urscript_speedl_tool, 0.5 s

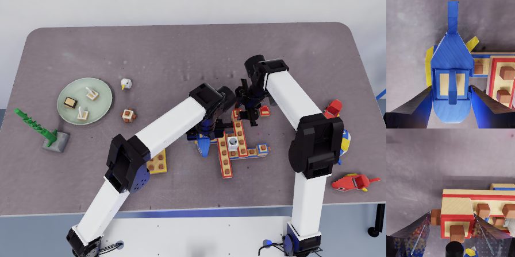R 163 810 420, -26 96 -3, 10 0 -99, 42. L 42 803 323, 0 100 0, 99 0 11, 40. Camera 866, 1 91 41, 100 -1 0

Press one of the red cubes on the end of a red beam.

speedl(in_tool([-0.024, -0.009, -0.023, 0.05, -0.11, -0.01]), a=5) # right
rq_move(88) # right
speedl(in_tool([0.000, 0.000, 0.000, -0.01, 0.01, 0.00]), a=5) # left
rq_move(255) # left
